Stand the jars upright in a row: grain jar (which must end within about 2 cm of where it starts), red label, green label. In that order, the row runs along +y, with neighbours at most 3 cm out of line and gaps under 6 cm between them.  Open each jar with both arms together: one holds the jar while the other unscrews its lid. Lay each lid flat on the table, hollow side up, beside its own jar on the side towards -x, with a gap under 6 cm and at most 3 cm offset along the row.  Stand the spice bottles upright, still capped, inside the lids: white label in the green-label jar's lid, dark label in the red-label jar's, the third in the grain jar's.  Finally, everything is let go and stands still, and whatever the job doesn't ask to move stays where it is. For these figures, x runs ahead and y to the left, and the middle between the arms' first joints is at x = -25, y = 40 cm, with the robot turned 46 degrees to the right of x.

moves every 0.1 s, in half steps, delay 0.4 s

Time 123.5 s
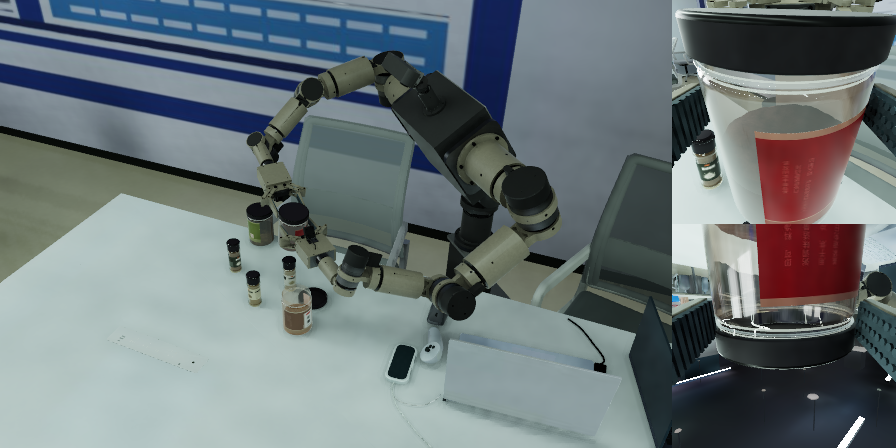C534 R468754638540527412591500541073e478709751 L468759637455500589589500545079e567769573

L498502495
L495502496
L495502496
L498500495
L498500495
L498502495
L498502495
R497498497 L496502494
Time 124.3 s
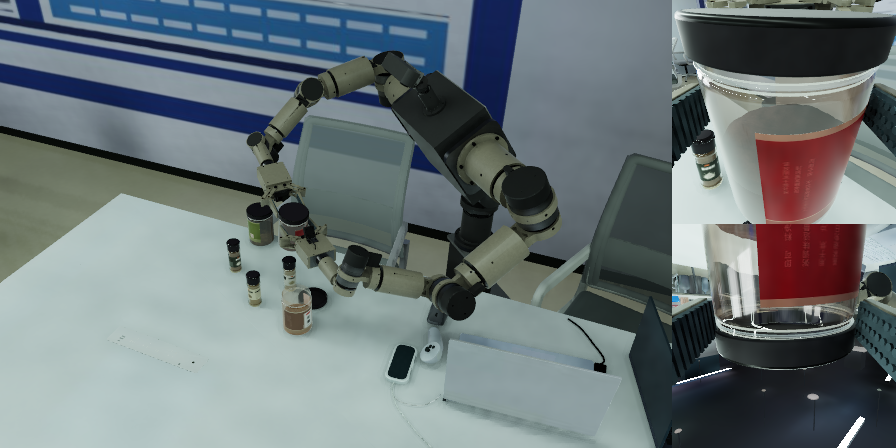C534 R468754638540527412591500541073e478709751 L468759637455500589589500545079e567769573

R497494497 L495500496
R500482496496500499490 L497500497
R500474496493500497490 L498502495
R498472495493502497490 L496506494
R498478495494502498490 L496506494
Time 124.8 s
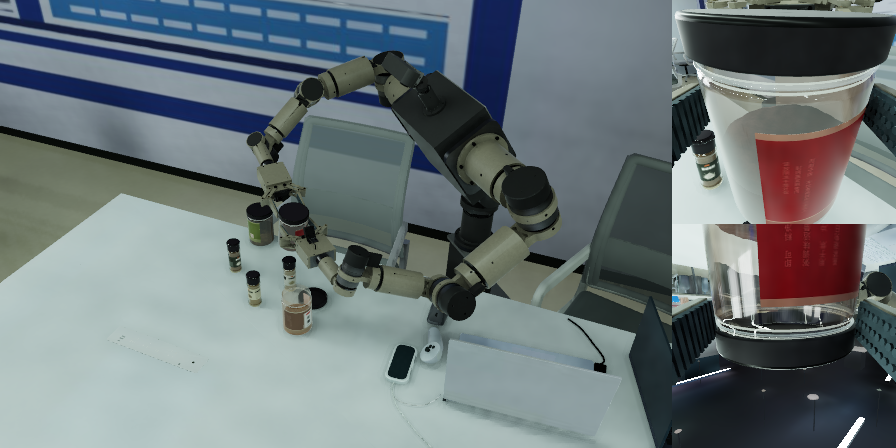C534 R468754638540528412591500541073e478709751 L468759637455499589589500545079e567769573

R498476495488502493490 L499504497
R498472495479502488490
R497484497488502493490
R494496498
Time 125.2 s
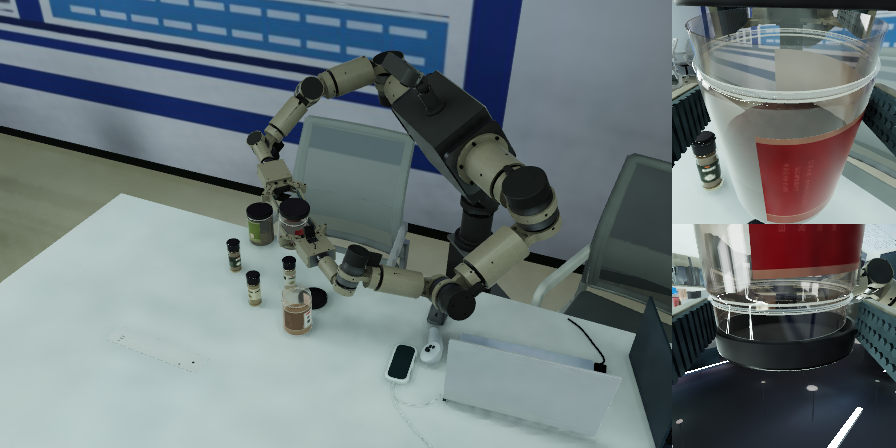C534 R469749637541522411591500542072e478709752 L468759637455499589589500545079e567769573

R494498498
R496500499
R496498499
R494498498
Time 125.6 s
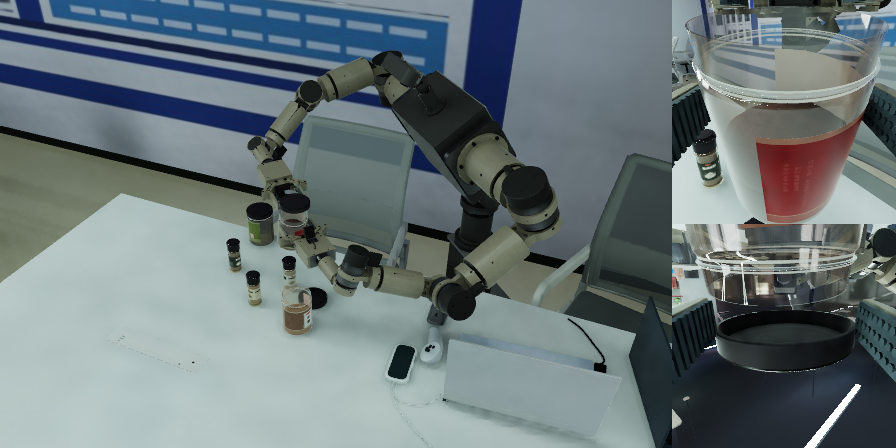C534 R469745637541512410591499541072e478711752 L468759637454500589589500546079e567769573

hold
hold
hold
L507504492498498499490
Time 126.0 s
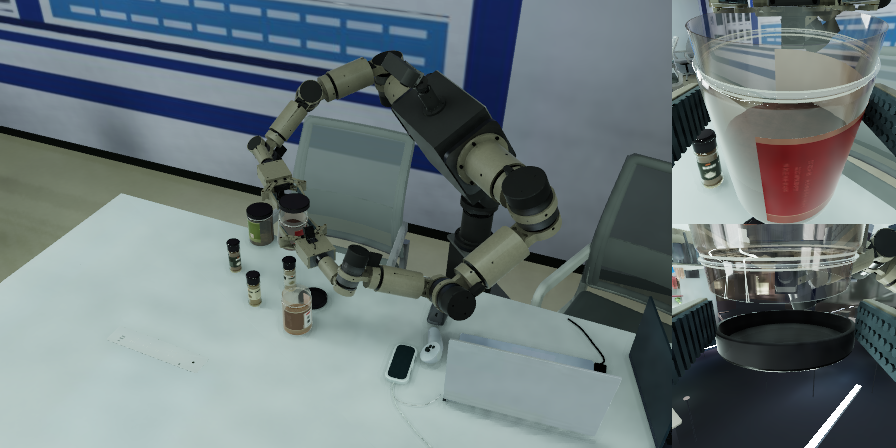C534 R469745636541512409591499541072e478711752 L468759637454500589589500546079e567769572

L514510484499496497490
L516512480499494497490
L516512480499494497490
L514510484
L514510484498496499490
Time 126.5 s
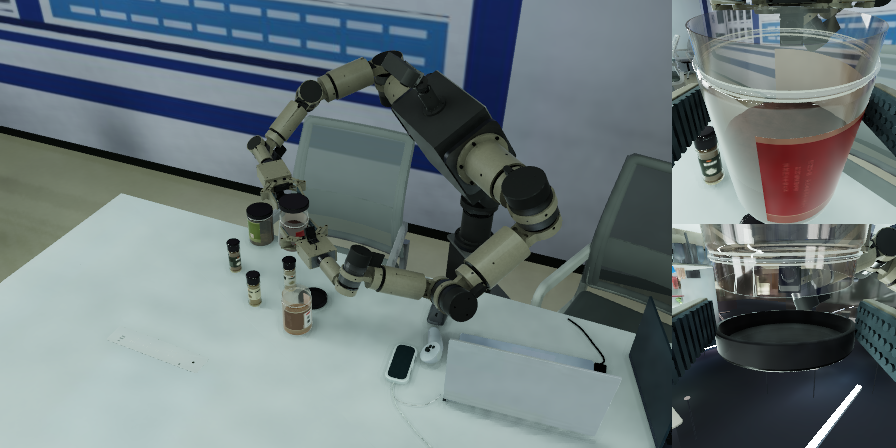C534 R469745636541512409591499541072e478711752 L469760636453501588588499547079e569770572

L517512483498494499490
L519514484499494497490
L517512483499494497490
L514510484
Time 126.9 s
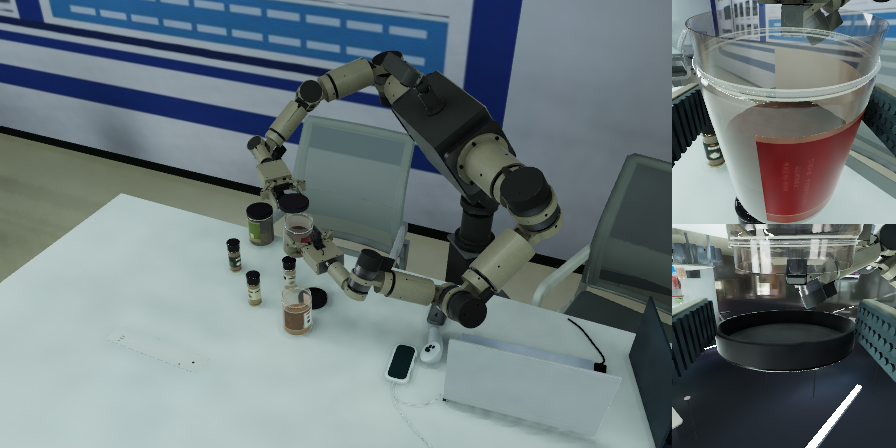C534 R469745636541512409591499541072e478711752 L473763631450502586586498550079e575775570

L514512484498496499490
L515512482498494499490
L515514482499494497490
L515514482499494497490
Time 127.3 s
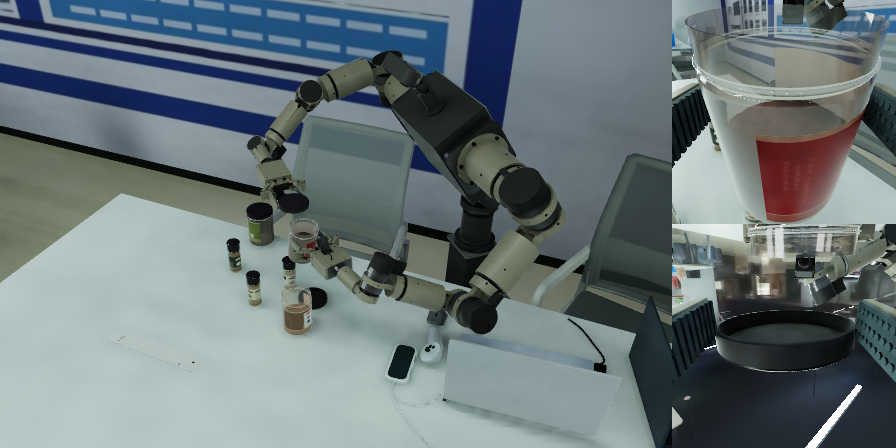C534 R469745636541512409591499541072e478711752 L476765628447504584584498554079e580778568

L514510486
L514512484498496499490
L513514481498492499490
L513514481498492499490
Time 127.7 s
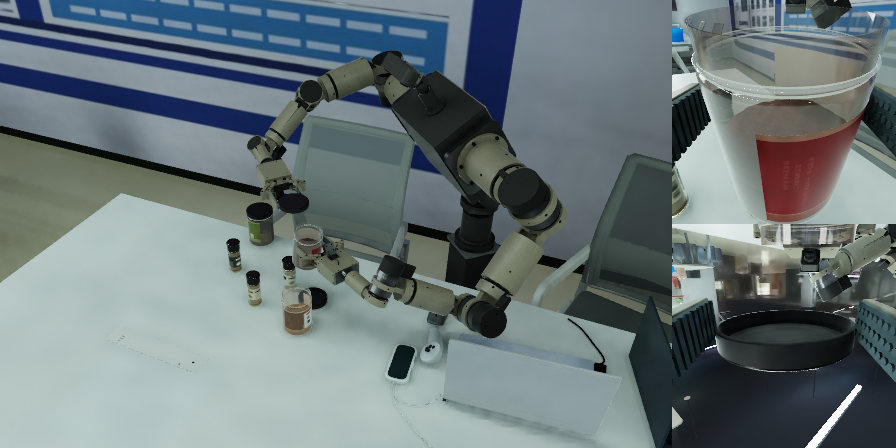C534 R469745636541512409591499541072e478711752 L479768624443505582582497557079e586780567

L515514482498494499490
L513512483499496497490
L513512483499496497490
L513512481498494499490
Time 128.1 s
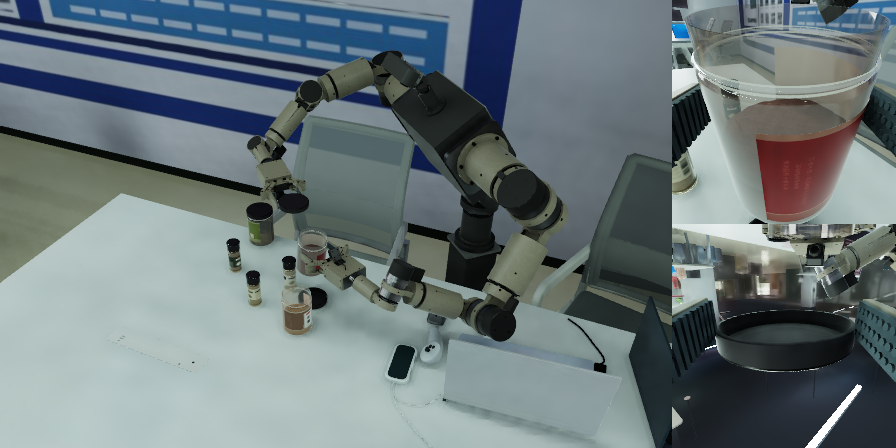C534 R469745636541512409591499541072e478711752 L482770621439507579579498561079e591782566

L514514480498494499490
L513514481499494497490
L511512483499494497490
L511512483496494499490
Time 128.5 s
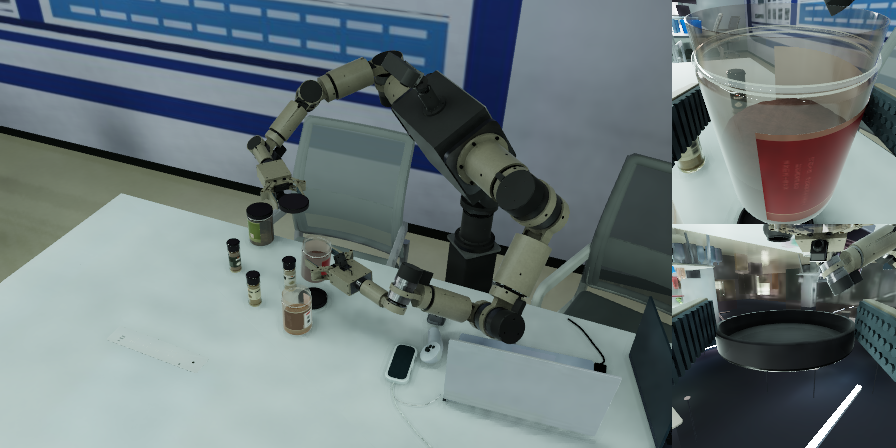C534 R469745636541512409591499541072e478711752 L485773617437508577577497564079e596784565

L511512481496494499490
L514514480499494497490
L512514479499492497490
L511512483498494499490
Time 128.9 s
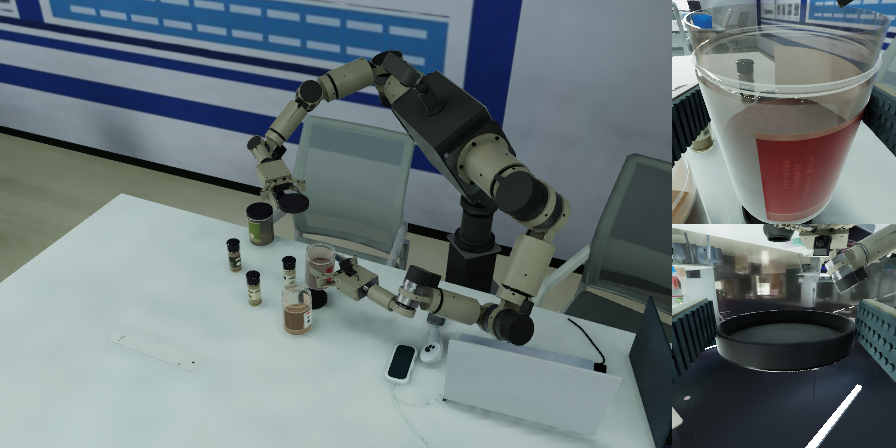C534 R469745636541512409591499541072e478711752 L488776612433511573573498568079e602785564

L511512483498494499490
L510514480498494499490
L511516481499494497490
L510514478497492497490
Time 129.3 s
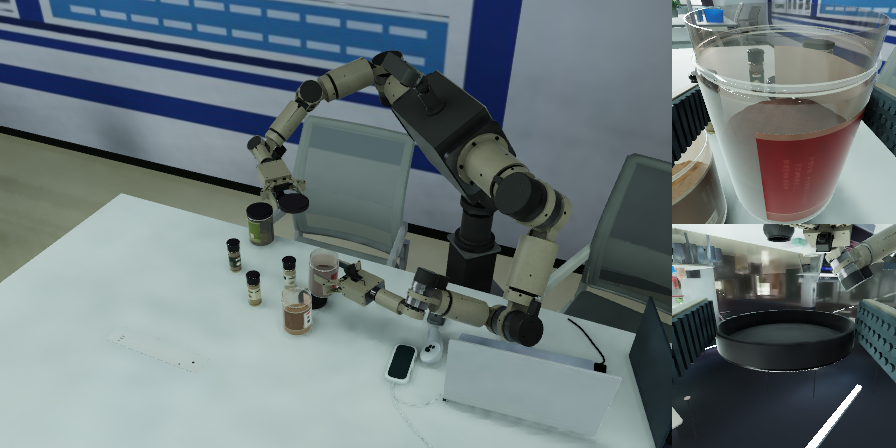C534 R469745636541512409591499541072e478711752 L490779608430513570570497571079e607786563

L509512482498494499490
L509512482498494499490
L508514478497492497490
L510514478499492497490
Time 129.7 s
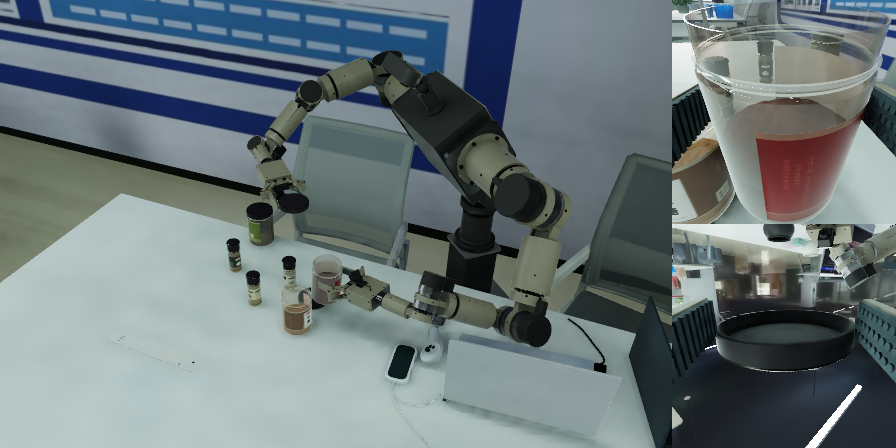C534 R469745636541512409591499541072e478711752 L493782604426514566566498575079e612787563

L510514480498494499490e518504509
L507512481498494499490e514504509
L507512481499494497490
L508514479497492497490
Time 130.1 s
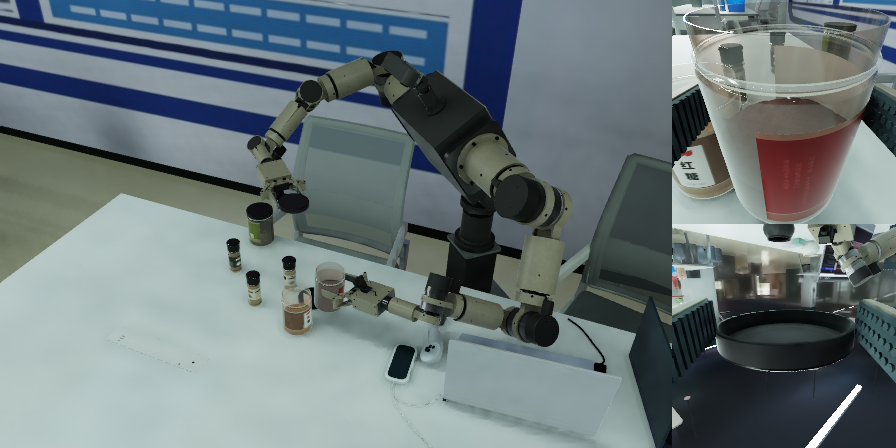C534 R469745636541512409591499541072e478711752 L495785599422517561561498579079e617787563

L507514477496492499490
L508514478498494499490
L505512481498494499490
L505512481499492497490
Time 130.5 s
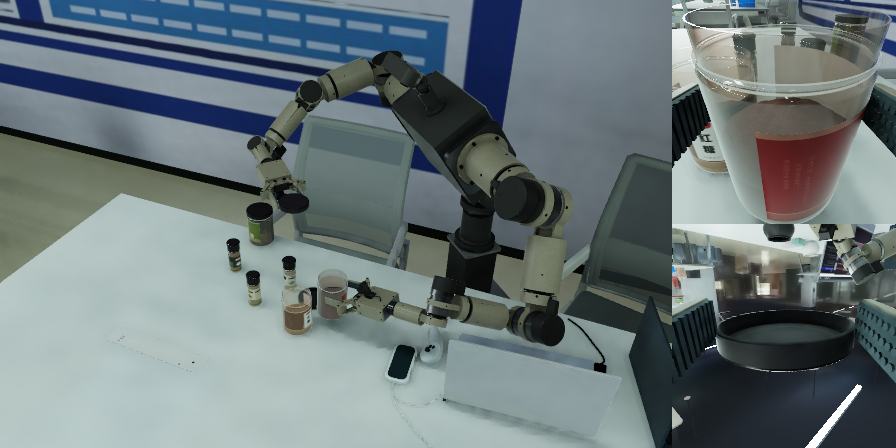C534 R469745636541512409591499541072e478711752 L496787595420519557558498581079e620787564

L504512478497492497490
L505512476496492499490
L505512476498492499490
L505512481499494497490
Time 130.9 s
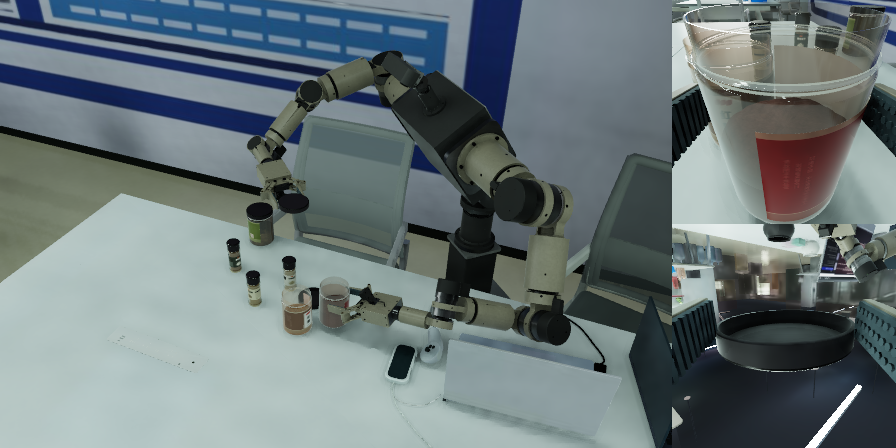C534 R469745636541512409591499541072e478711752 L497790590417520552553499585079e624787564

L502518490
L501526498
L500516500
L500506500
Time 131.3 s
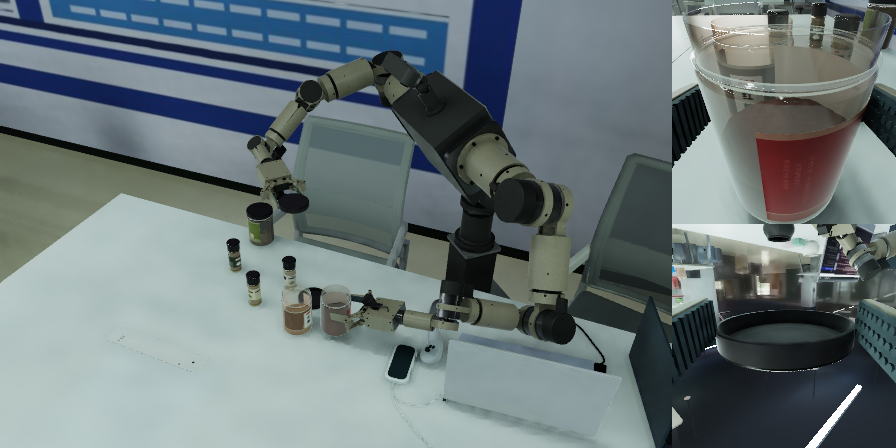C534 R469745636541512409591499541072e478711752 L498793585415523547548500588079e627787565

L499504502
hold
hold
L500500500500500500508
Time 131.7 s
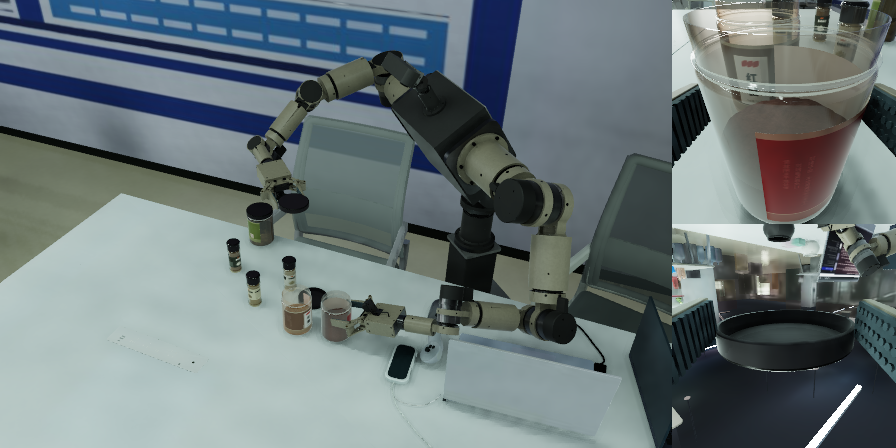C534 R469745636541512409591499541072e478711752 L498796584414523546547500588079e627787565

hold
hold
hold
hold
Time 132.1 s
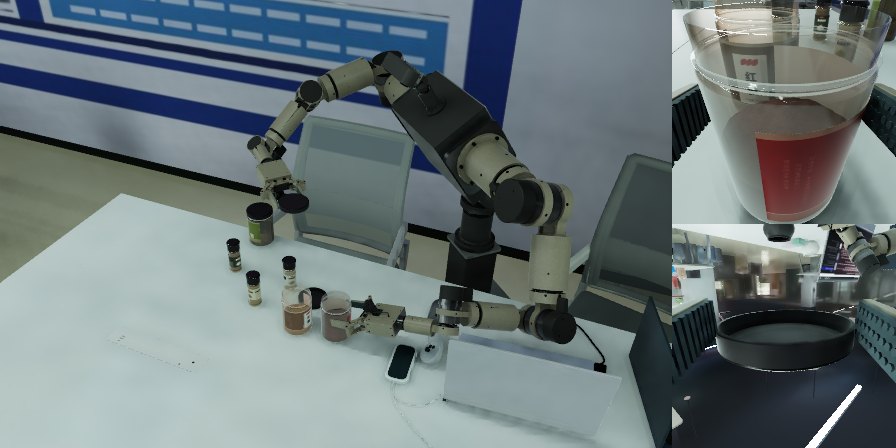C534 R469745636541512409591499541072e478711752 L498797584414523546547500588079e627787565

L505506498497500497500
L508512495496500494500
L510512495496500494500
L510512495496500492500
L516504491498500495500
L521494489
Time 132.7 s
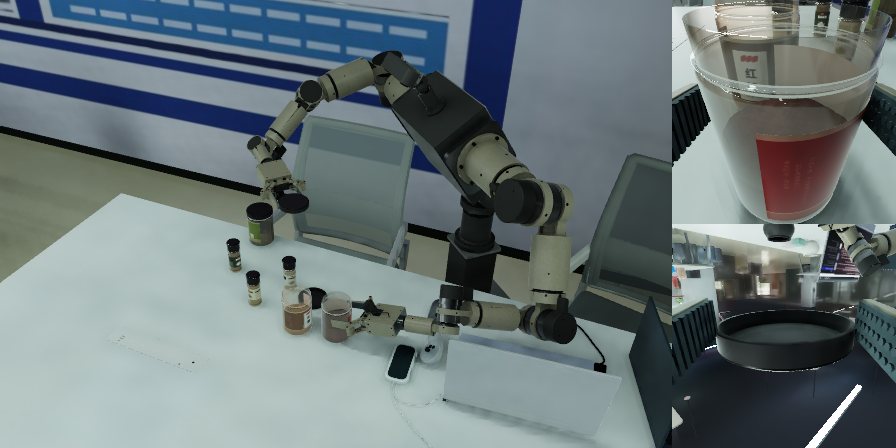C534 R469745636541512409591499541072e478711752 L499798584415526546547500588079e628787565

L521492489
L519494490499500497500
L514496492
L508488495
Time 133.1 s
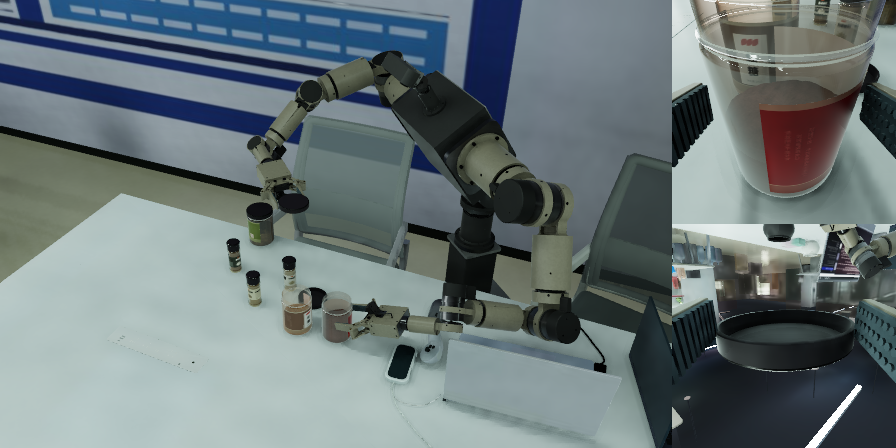C534 R469745636541512409591499541072e478711752 L502799583416529545547500588077e630786563

L508478495
L509474493
L510476495
L510476495
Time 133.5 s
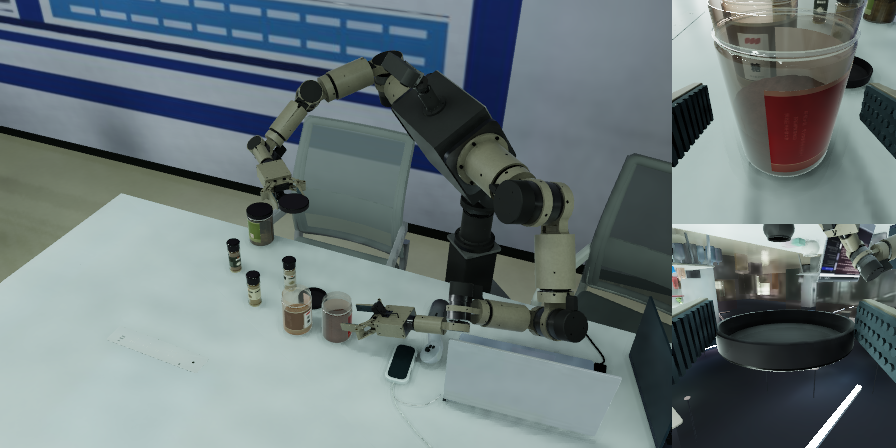C534 R469745636541512409591499541072e478711752 L506797581416530545548500588077e633785562

L508476495
L506480496e500500500
L503490497e498502506
hold
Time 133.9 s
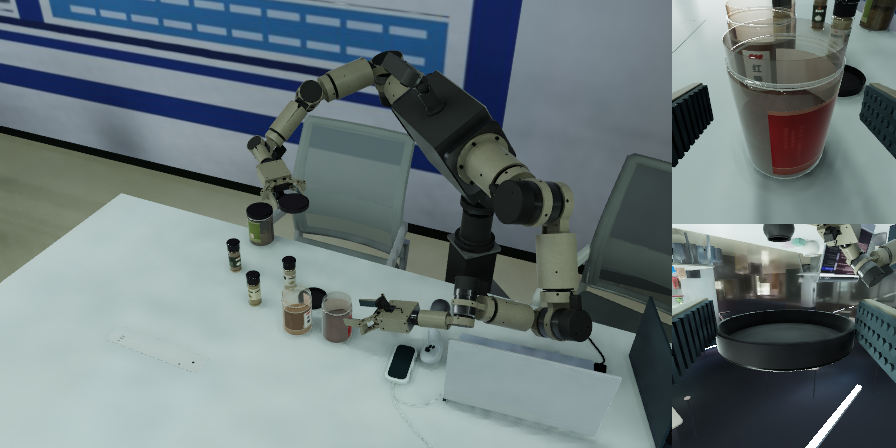C534 R469745636541512409591499541072e478711752 L508792580416530545548500588077e634784560

hold
hold
L494494500508498496500e490504505
L480478497527496491500e460514515
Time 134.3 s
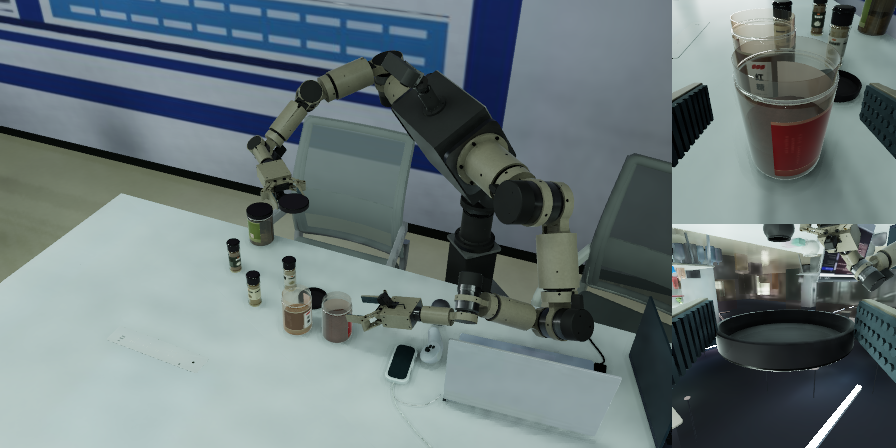C534 R469745636541512409591499541072e478711752 L509788579416530545548500588077e634783560

L468456499548494486500e430520527
L463440508562496483500e412520536
L468434518565502481500e405512537
L476440523556506482500e415506532
L487460519536504490500e447500521
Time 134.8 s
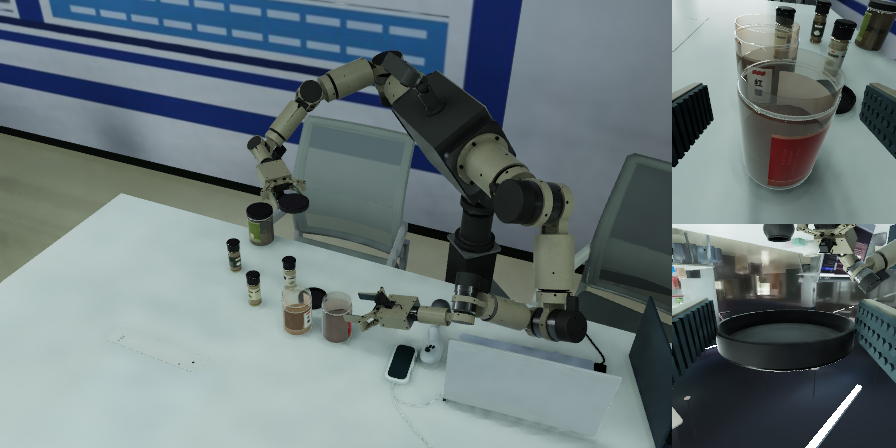C534 R469745636541512409591499541072e478711752 L506785579417528548545484588077e628785562

L493482506511500498500e482500508
hold
hold
hold
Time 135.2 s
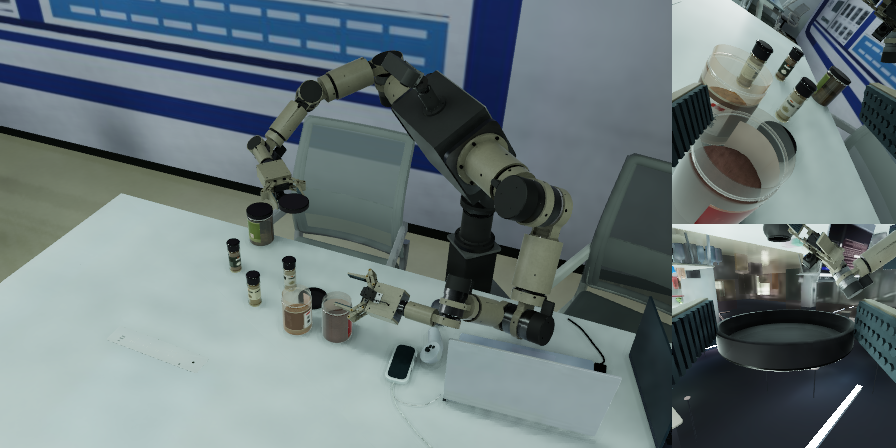C534 R469745636541512409591499541072e478711752 L500773582421516559541443571077e611787569

hold
L491496497505500498500e484498503
L466480489520496492500e445494516
L435460491538494484500e400482533
L419444512552502475500e363462547
L417428552561512469500e349438557
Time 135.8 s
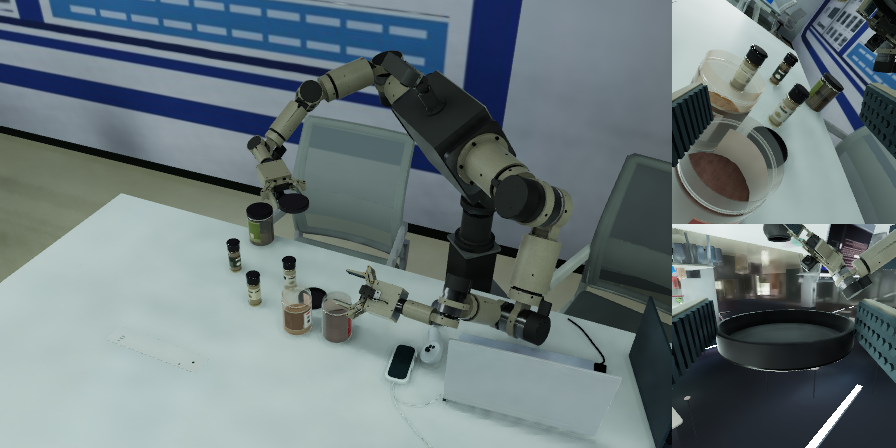C534 R469745636541512409591499541072e478711752 L500772583421515559540440569077e607787570

L426414601563526464500e351418568
L450410635557538461500e372404568
L477412647544542463500e401406566
L501428629528540470500e432422551
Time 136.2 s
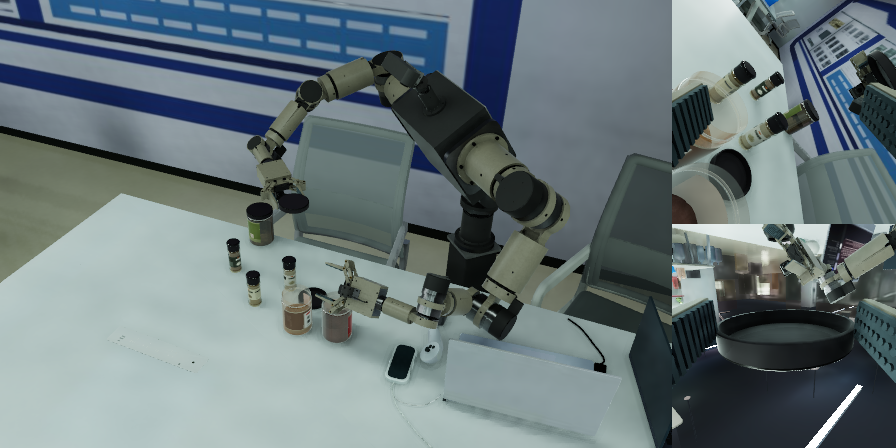C534 R469745636541512409591499541072e478711752 L486764584423509563527415545077e586781578

L507452584515526482500e463450531
L503480531505510493500e487482512
L500498504
hold
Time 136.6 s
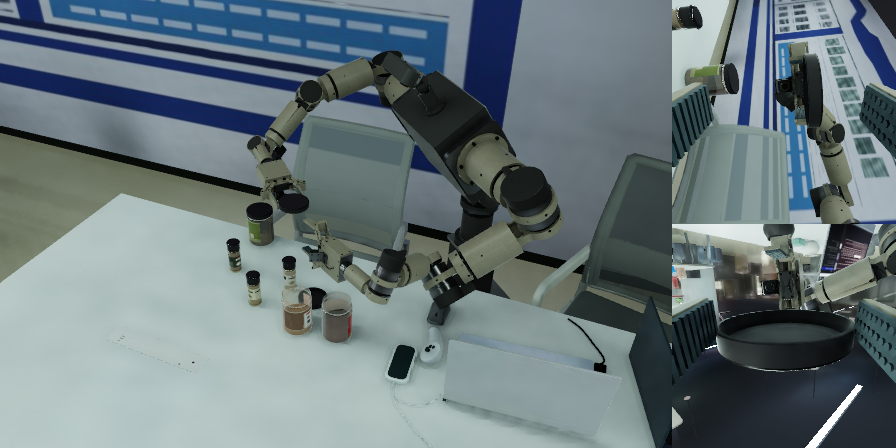C534 R469745636541512409591499541072e478711752 L478745616448501586503400502077e560763592

hold
hold
L495498507500500500490
L493498514
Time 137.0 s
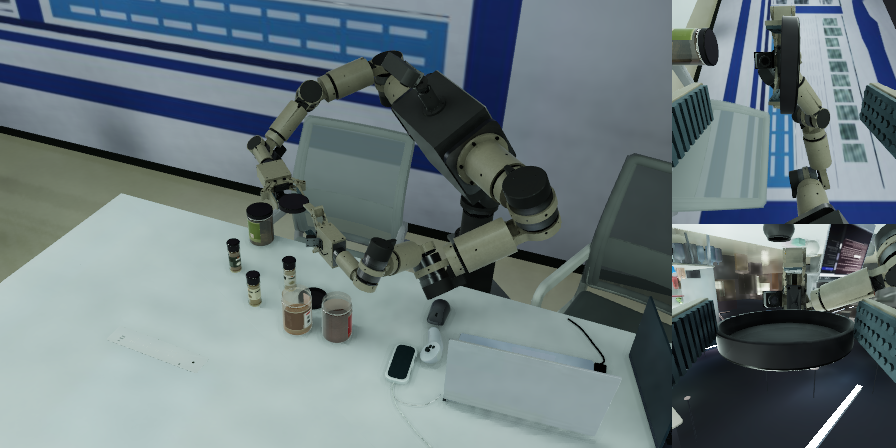C534 R469745636541512409591499541072e478711752 L478742620452500588500400500077e557758595

L494498517500500500468
L493500512500500500474
L494500511500500500483
L496498511
L496498511
